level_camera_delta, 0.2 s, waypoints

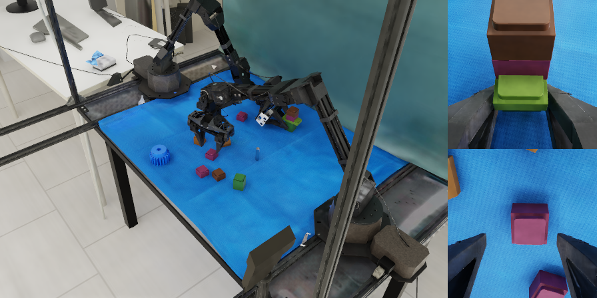R -46 849 1029, -2 100 2, 84 3 -55, 57. L 230 873 1186, 74 42 -53, -59 0 -81, 31. Camera 891, 0 64 77, 100 0 0

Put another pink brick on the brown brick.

R504520496498501497501 L500500500500500500485
